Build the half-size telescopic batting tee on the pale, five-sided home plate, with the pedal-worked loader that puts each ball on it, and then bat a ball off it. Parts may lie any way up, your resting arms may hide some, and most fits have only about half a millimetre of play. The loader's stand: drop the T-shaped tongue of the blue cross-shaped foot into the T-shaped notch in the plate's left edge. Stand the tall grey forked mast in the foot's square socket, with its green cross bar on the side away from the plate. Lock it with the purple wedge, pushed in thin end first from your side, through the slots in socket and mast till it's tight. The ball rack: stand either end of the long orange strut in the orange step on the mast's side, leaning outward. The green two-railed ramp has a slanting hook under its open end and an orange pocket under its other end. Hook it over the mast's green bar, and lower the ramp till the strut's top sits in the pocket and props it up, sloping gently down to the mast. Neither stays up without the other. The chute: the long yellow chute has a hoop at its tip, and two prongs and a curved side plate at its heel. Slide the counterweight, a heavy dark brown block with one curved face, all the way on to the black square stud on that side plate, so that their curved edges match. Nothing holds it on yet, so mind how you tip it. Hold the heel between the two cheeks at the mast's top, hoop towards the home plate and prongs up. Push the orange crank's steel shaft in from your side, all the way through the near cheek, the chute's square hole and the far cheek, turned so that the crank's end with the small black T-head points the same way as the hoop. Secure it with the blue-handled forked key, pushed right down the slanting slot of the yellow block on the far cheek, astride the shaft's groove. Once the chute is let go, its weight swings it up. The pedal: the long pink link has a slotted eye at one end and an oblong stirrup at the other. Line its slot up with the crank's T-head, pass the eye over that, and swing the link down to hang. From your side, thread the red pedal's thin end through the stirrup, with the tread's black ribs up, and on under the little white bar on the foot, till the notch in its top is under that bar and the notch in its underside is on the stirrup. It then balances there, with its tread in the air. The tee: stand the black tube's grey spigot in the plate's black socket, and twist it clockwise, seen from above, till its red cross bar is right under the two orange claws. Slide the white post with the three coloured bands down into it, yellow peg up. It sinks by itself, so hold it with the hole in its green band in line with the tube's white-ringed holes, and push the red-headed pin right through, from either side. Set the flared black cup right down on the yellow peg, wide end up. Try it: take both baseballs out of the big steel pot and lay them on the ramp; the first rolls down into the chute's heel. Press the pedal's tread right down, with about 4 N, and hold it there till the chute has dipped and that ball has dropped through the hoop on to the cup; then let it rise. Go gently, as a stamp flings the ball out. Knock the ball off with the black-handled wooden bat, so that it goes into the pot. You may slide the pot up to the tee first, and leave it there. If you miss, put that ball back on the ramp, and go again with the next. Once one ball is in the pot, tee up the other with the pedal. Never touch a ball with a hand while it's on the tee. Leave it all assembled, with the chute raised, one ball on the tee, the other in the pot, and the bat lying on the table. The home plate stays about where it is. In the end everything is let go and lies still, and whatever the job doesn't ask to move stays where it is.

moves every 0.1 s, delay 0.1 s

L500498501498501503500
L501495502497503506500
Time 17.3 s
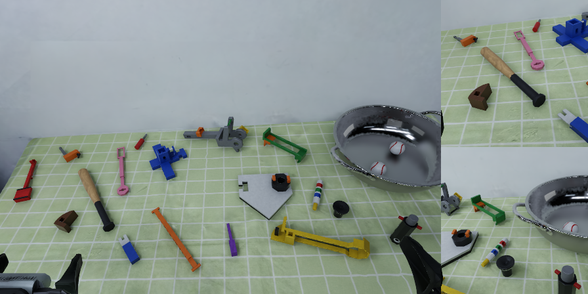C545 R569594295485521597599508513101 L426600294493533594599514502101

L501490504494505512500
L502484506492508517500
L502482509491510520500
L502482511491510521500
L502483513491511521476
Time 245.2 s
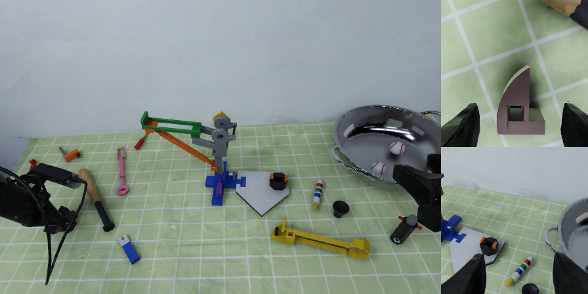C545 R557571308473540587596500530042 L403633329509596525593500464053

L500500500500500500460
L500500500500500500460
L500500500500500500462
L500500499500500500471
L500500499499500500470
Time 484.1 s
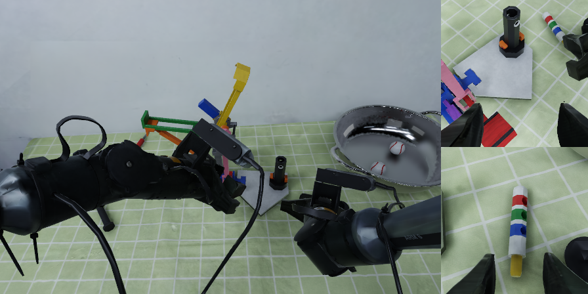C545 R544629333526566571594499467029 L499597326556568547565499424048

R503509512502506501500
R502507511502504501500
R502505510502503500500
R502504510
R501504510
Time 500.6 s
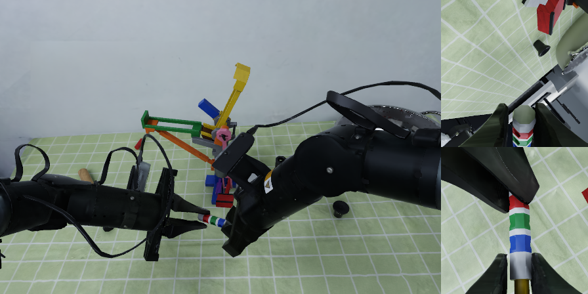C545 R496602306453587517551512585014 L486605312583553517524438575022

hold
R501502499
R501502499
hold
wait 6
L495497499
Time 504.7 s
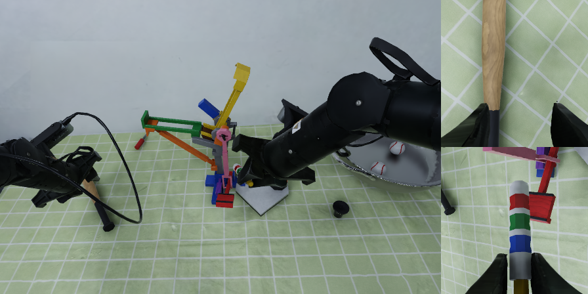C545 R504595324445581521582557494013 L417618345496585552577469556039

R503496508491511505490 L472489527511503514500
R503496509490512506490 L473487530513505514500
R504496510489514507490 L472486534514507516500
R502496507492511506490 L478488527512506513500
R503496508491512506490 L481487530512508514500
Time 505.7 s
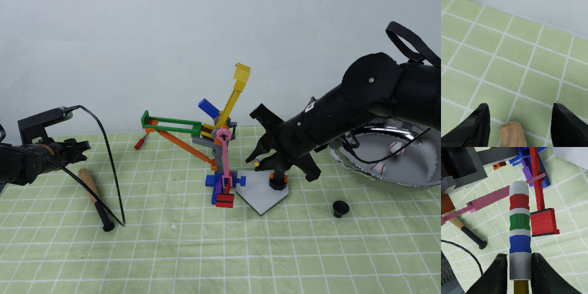C545 R509593332442578523562561450013 L400615368482564575595491530039

R507496513486518509490 L509494531514521509500
R507496513485518509490 L513496527513522507500
R507496512485518509490 L518499522512523505500
R507497512485518510490 L521501518511524504500
R508497512485518510490 L525503512509525502500
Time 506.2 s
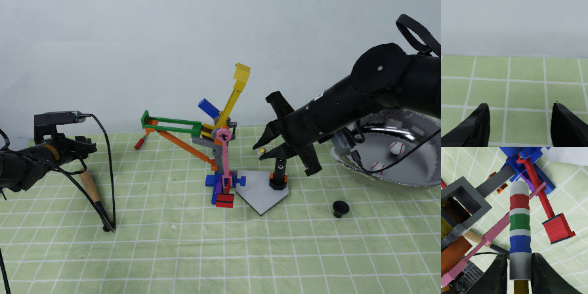C545 R512592337440576525539555426013 L403618378500552585600501500039

R508497513485518510490 L527505508508525500500
R508497513485518510490 L529506502506526498500
R508498513485518510490 L531507498506526497500
R508498513484518510490 L531507498504523496500
R509498513484518510490 L532507500503520496500
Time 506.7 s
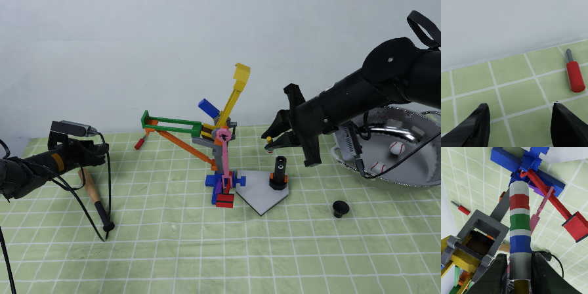C545 R516592343438573527512543411013 L413624380528547584594503467039

R509498513484518511490 L531507510503513496500
R509498512485517511490 L531506519503507497500
R505498508489512508490 L525502516503504497500
R505498508489511508490 L521499515502502497500
R506498509488513509490 L516499514502501498500
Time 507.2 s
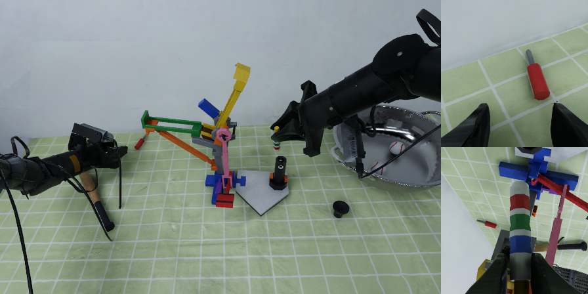C545 R520592348436571529486527405013 L423629384541545579589501454039

R509499511485515510490 L509497511
R510499512485516511490 L506496506
R508502510486512509490 L505494503
R506504508488508508490 L504494502502500497500
R502503504492504506490 L503494502
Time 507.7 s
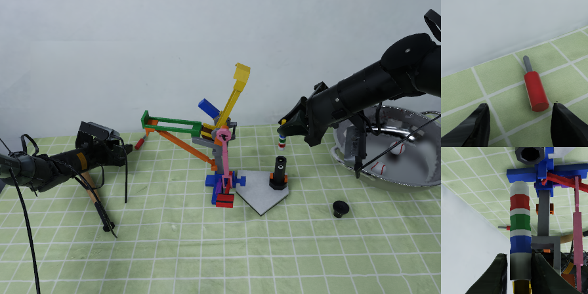C545 R524593352435569530468510406013 L425630387541545579588502453039

R500503501495500504490 L504494502
R498504500497497503490 L504494501
R498506499498495502490 L504494501
R498506499499495502490 L503496500
R499505499499494502490 L502497500
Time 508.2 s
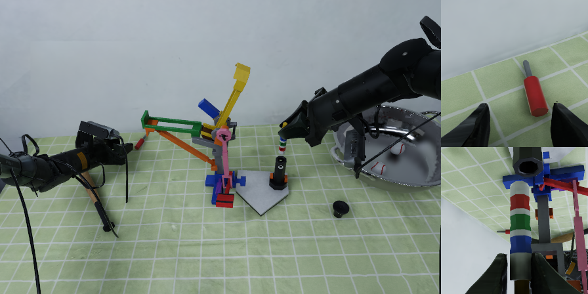C545 R525596353433569526467503406013 L425629387541544580589500454039

R499504500499494502490 L501498500
R499502500499496502490
R498500500499498502490
R498498499
R498497499
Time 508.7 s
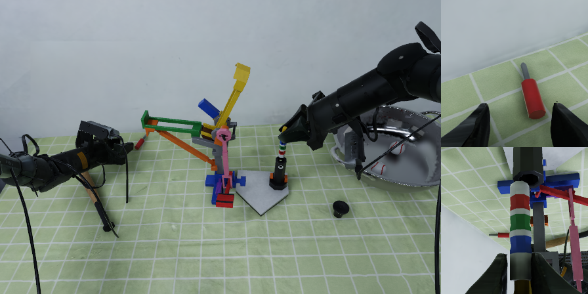C545 R525598353431569522471503404013 L426629387542543580589500454039

R498497499
R498497499
R499497500
hold
hold
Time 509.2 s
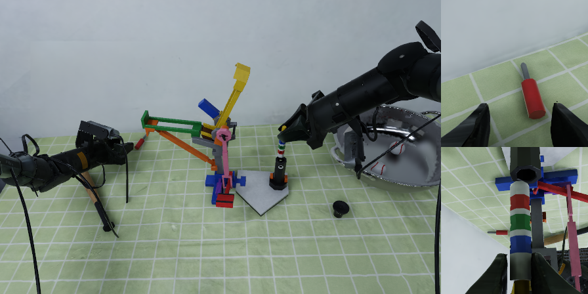C545 R525598353430568522472502404013 L426629387542543580589500454039

hold
hold
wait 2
R500501499500498500490 L503502502500496500490
R500502498500497500490 L507504504500493500490
R500503497500495500490 L512509506500489501495
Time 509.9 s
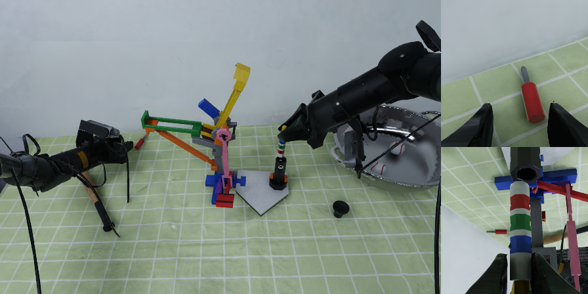C545 R525598353430568521472501404013 L426629388541542581589499454035

R500503497500494500490 L512514506499487502500
R500502497500495500490 L508514504498489503500
R500502498500496500490 L503513505498492502500
R500501498 L501512505498495502500
R500501499500498500490 L499513505498496502500
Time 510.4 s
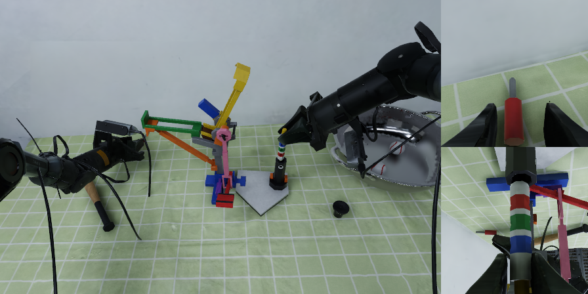C545 R525599352428568516479501402013 L432630391531541586594500466030

R501501499499498499490 L500514506498497502500
L500512505498498502500
L500511506
R501502499 L500510507
R501502499 L499510506
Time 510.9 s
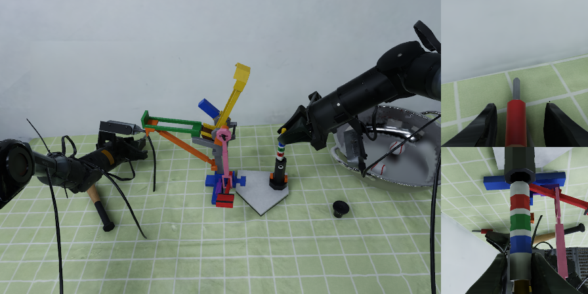C545 R524598352428568515481501402013 L433632393527542587596500470030

R501502499 L499510503
L498509500
L498508500
L498507500
L498508500
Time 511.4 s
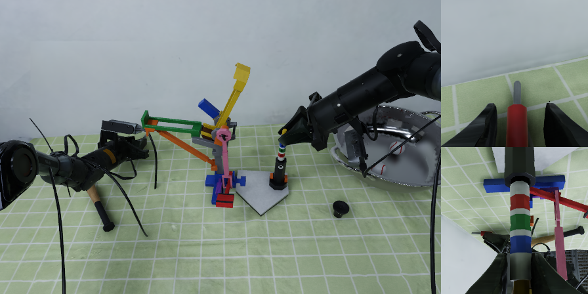C545 R525599352428568514481501402013 L433633394527542587596500470030

L498506499
L499504499
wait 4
R500501500
R500502500
R500503500500499501490
R500503500
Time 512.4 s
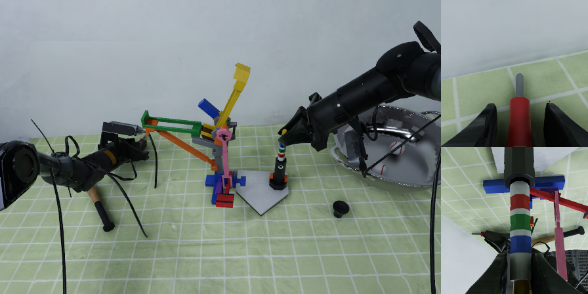C545 R525599352429568514481500402013 L432635394526543586596501471030

R500504500
R500503500
R500503500
R500505501501499501490
R500506501
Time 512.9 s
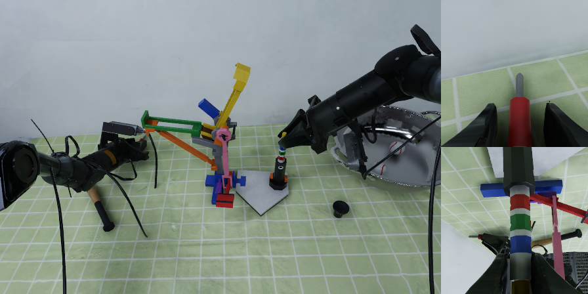C545 R525601351429569513483500402013 L432635394526543586596501471030

R500507501
R500508502501499501490
R500507502
R500509502
R500509502500500501490
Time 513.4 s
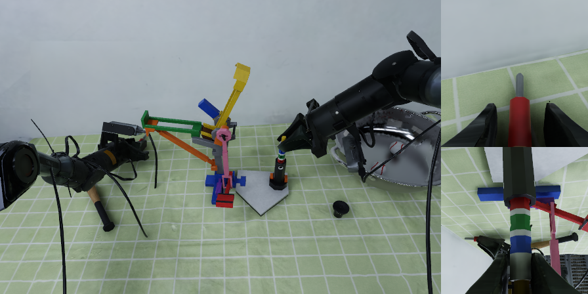C545 R525603351428569511485501401013 L432635394526543586596501471030

R500509502
R500510502
R500511501500500500490
R500509501
R500509501
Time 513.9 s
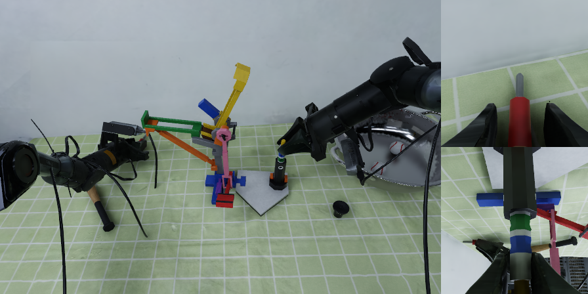C545 R525606351428569511486501401013 L432635394526543586596501471030

R500510501
R500509501
R500508501
R500508501
R500507501
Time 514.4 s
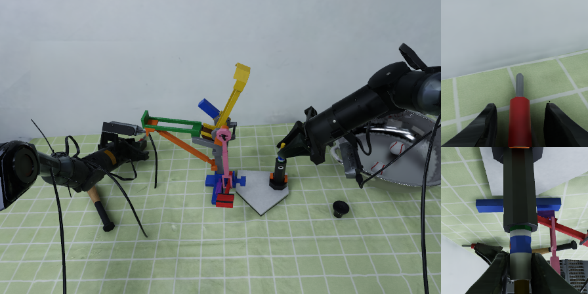C545 R525608351428569510487501401014 L432635394526543586596501471030

R500507501
R500505500
R500503500
R500503501
R500503501
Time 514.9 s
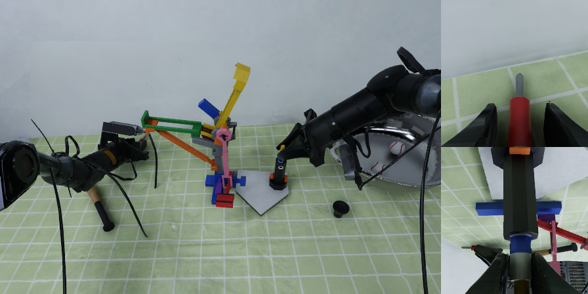C545 R525610351428569510487501401014 L432635394526543586596501471030

R499502500
hold
hold
hold
hold
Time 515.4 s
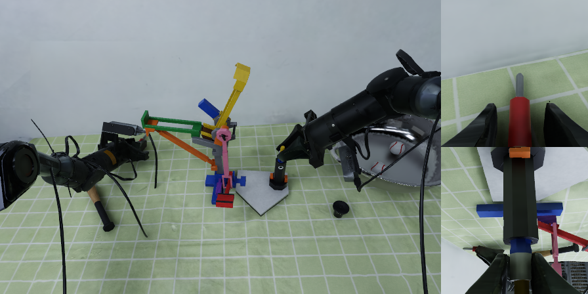C545 R525610352428569511486501401014 L432635394526543586596501471030

L500500500500500500469
L500501500500500500470
L500501500500500500484
L500500500500500500487
L500500500500500500487
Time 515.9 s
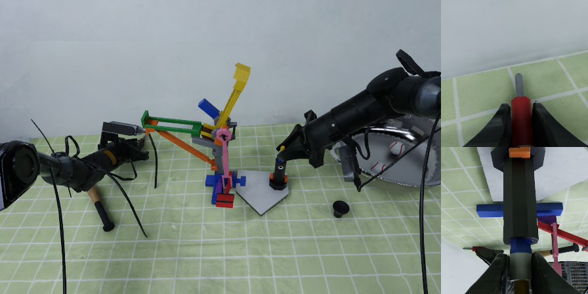C545 R525610352428569511486501401014 L432635394526543586596501471014

L500501499500500500487
L498496496
L496491493500501500490
L489485483500505500490
L482479475500509500490
L482479479501508500490
L487477475501503498490
L494475469499499496490
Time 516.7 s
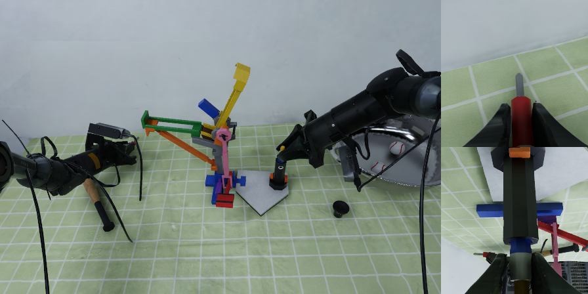C545 R525610352428569511486501401014 L427631387531545584594501465013

L497474465499497495490
L499472464498494493490
L501471464498492493490
L501471463498489492490
L500478474499491494490
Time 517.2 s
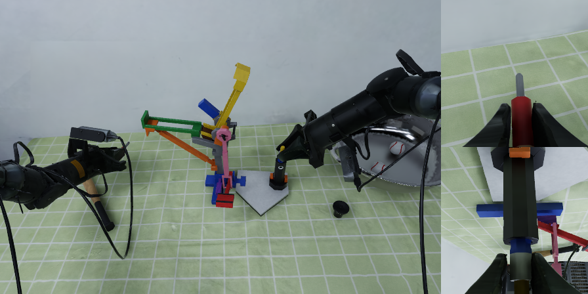C545 R525610352428569511486501401014 L427621372529546584595494471013

L505483473498492494490
L511485470498492492490
L517485464497492491490
L512488474498494493490
L514489474499495493490
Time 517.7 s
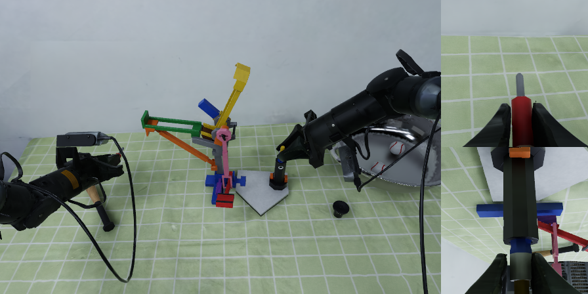C545 R525610352428568511486501401014 L430615359523547585597485482013

L518489471499495492490
L523489466498495491490
L518491474499496492490
L519492475499496492490
L523493473499497490490
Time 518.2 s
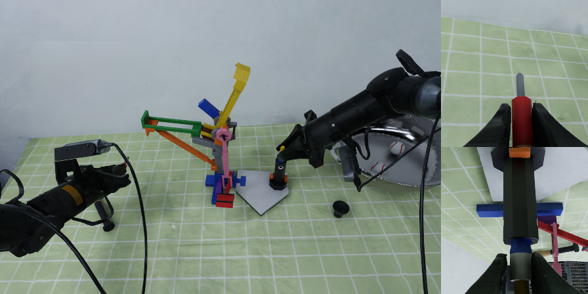C545 R525610352428568511486501401014 L438611348523546586596475488013

L527492469499497489490
L520494476499498491490
L522493477500498490490
L526493475500499489490
L531493471500500487490
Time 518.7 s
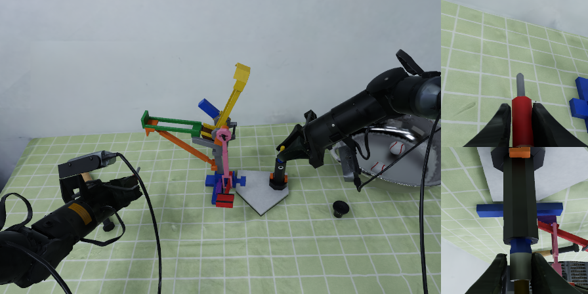C545 R525610352428568511486501401014 L447609338525545586593465491013

L523493479501500490490
L525490482501500489490
L531488482501501487490
L536487479501502485490
L526490484501501488490
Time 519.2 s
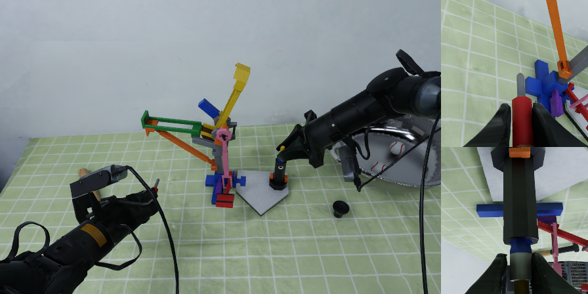C545 R525610352428568511486501401014 L459608328532542585587452490013

L527489487501501488490
L533488488501501487490
L539487487501502485490
L528488492501501488490
L530489496501501489490
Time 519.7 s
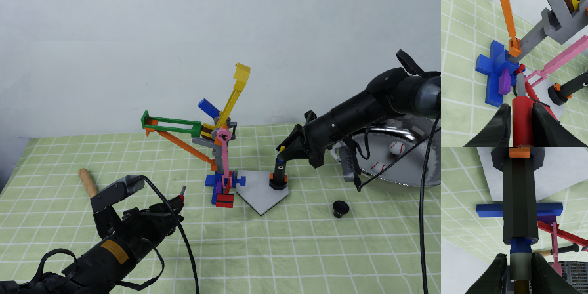C545 R525610352428568511486501401014 L474605321542537583577438488013

L536488498501501488490
L543487498501501487490
L530489500501501490490
L531490501501500490490
L536492502500500490490
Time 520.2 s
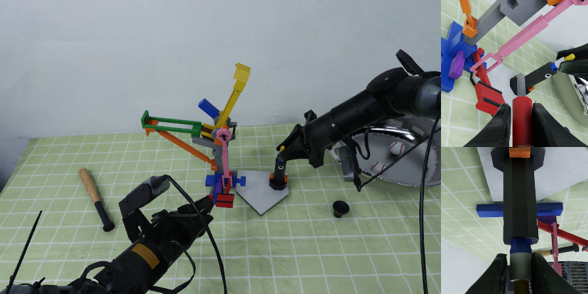C545 R525610352428568511486501401014 L487603319549532581568428487013

L541491502500500489490
L542493505500499489490
L543496507500499489490
L534497507500499491490
L534499510501498491490
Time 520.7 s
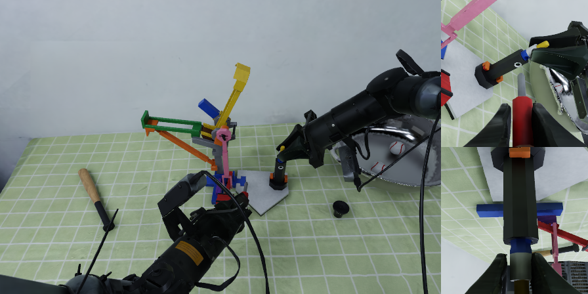C545 R525610352428568511486501401014 L502602320552528581560421489013

L536502514501497491490
L526500511501498493490
L522502513501498494490
L521504516501497494490
L523507521501496494490
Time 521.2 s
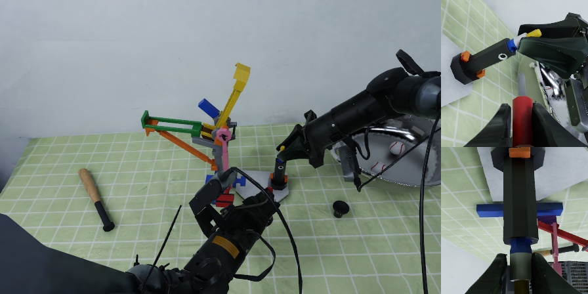C545 R525610352428568511486501401014 L515606324551525582554416492013

L522508522501496494490
L514504517501497495490
L511503515502497496490
L508503516502497496490
L507503516502497496490
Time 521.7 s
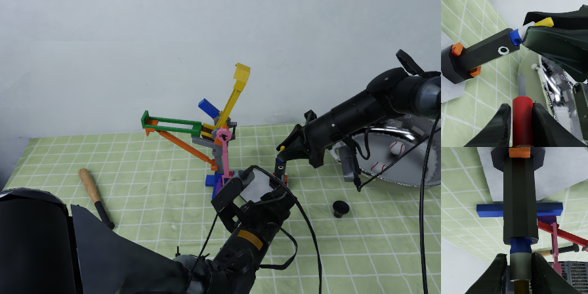C545 R525610352428568511486501401014 L522611329550524583551414494013

L503503514502498497490
L502502512502499498490
L501501511
L502500510502500498490
L503497508502500497490
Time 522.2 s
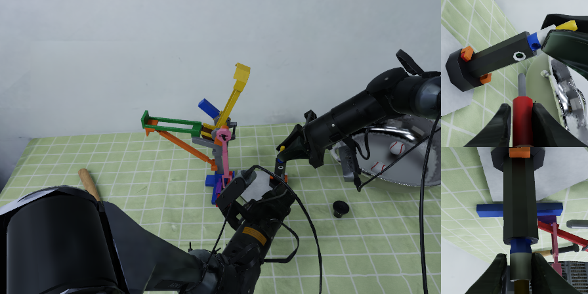C545 R525610352428568511486501401014 L523615334547524585550414496013

L503497507502501497490
L503498508503501498490
L503497507503501498490
L503495506503500498490
L503493504503500498490
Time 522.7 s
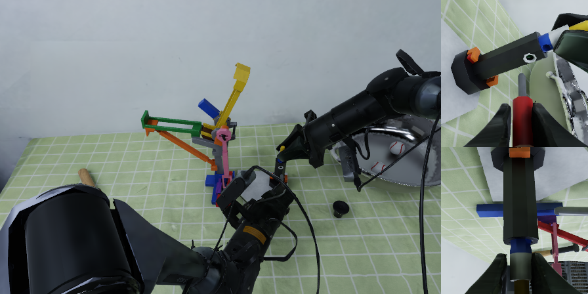C545 R525610352428568511486501401014 L523618336547524585550413496013

L502492504503501498490
L502493503
L502493503
L502494503
L501496502
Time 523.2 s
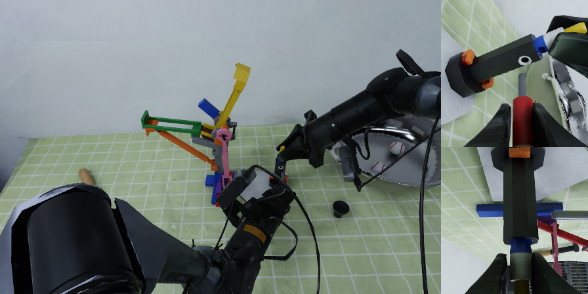C545 R525610352428568511486501401014 L524617336548522585549413495013

L500498501
hold
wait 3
L498500502500499500490
L497500505501498500490
L497500505
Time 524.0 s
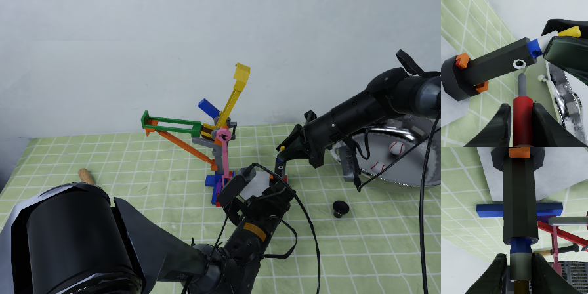C545 R525610352428568511486501401014 L524616337548520585548413494013

L498501504
L499501502
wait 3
L499499501
L498499501
L498499502
L498499503
L499499503
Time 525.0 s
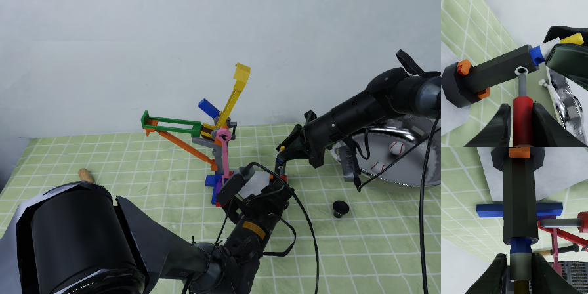C545 R525610352428568511486501401014 L523616338547520586548413494013

L500500503
L501500503
L501500503
L500500503
L500500504
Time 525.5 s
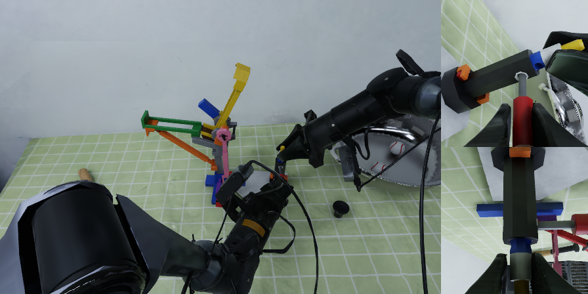C545 R525610352428568511486501401014 L523616339547519586548412494013

L500500504
L500500504
L500500504
L501500505
L500500504
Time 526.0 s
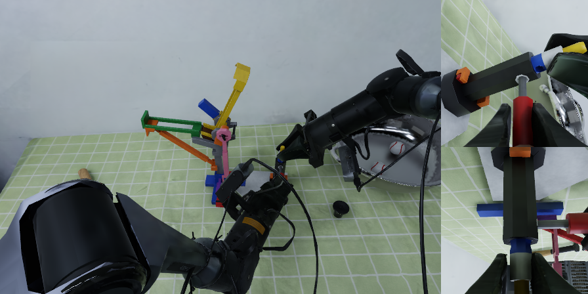C545 R525610352428568511485501401014 L523616340547519586548412494013

L500500503
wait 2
L500500502
L501500504
L501500505
L501500505
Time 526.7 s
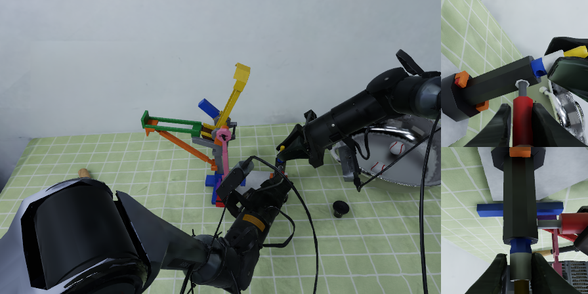C545 R525610352428568511485501401014 L523616341547519586548412494013

L501500504
L501500505
L500500500
hold
hold
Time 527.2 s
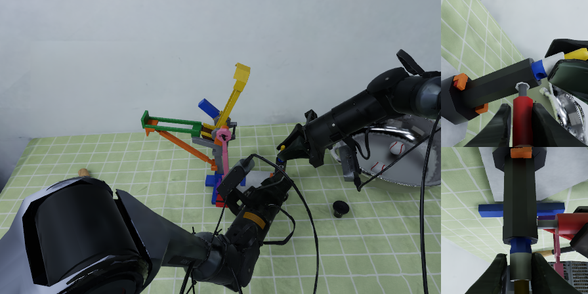C545 R525610352428568512485501401014 L524616342547520586548413494013

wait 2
L499500500
L499500501
hold
L499500502
L499500503
L500500503
L500500504
L500500505
L500500506
L500500506
L500500500
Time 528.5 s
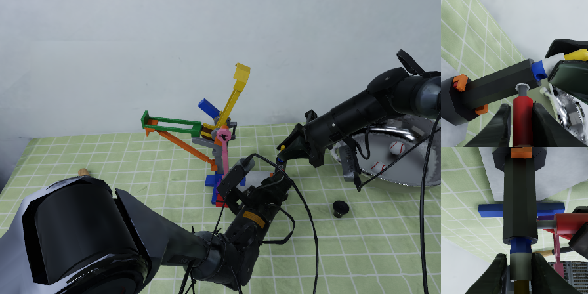C545 R525610352428568512485501401014 L524616343547520586548413493013

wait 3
R500500500500500500514
R500500500500500500508 L500500499
hold
R501500503
R501501504
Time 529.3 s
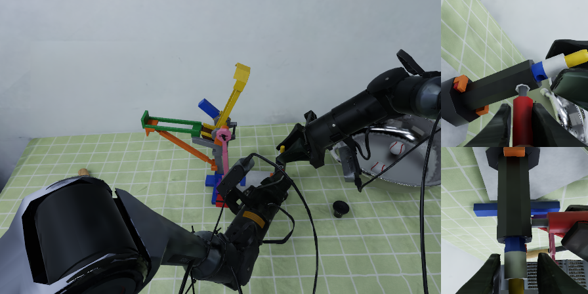C545 R525610351427568510486500401022 L523616343547520586548413494013

R501501504
R501501503
R501500503
R501500503
hold
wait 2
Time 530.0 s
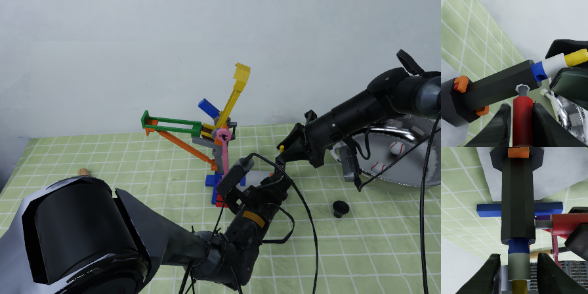C545 R525610352428568511485501401022 L523616343547520586548413494013

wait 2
L500500501
hold
L501500502
L501500503
L502500504
L502500504
L501500505
L501501505
L501501506
